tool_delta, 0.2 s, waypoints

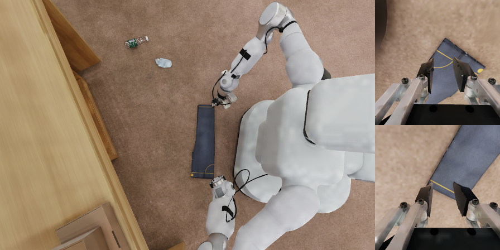R 179 1360 365, -15 97 -20, -84 -23 -49, 31. L 166 1336 -88, -3 99 14, -87 4 -49, 31. Camera 1441, 0 98 18, 100 0 0

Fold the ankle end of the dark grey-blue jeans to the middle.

R491505498504500482501 L504509488498501481501
